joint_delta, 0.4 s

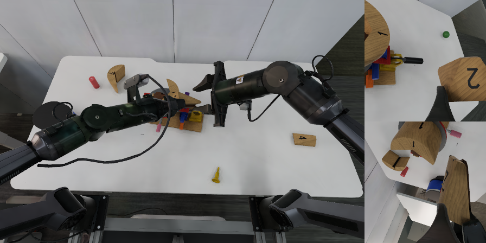R joints 30 79 -70 30 53 102, 271 -51 332, 25 66 -71, -95 2 -32, 50. L joints -40 73 -46 -65 14 18, 264 19 311, 50 -72 -49, -24 -66 71, 55. Camera -12 3 765, 44 -2 -90, 0 -100 2

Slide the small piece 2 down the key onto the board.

R455481512471501428501 L500500500500500500459
